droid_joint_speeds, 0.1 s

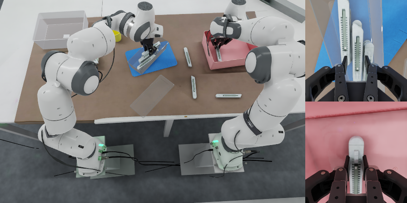R joints -6 19 4 -113 -2 131 -1, 606 -417 32, 0 0 -100, 2 -100 0, 22. L joints -26 26 -13 -95 7 121 12, 563 38 68, 1 0 -100, -77 -63 -1, 41. Camera -156 20 1026, 37 0 -93, -4 -100 -2

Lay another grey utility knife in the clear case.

[0.00, -0.19, 0.00, 0.17, 0.02, -0.35, -0.01, 1.00, 0.08, -0.17, 0.00, -0.09, -0.06, -0.07, 0.00, 0.53]
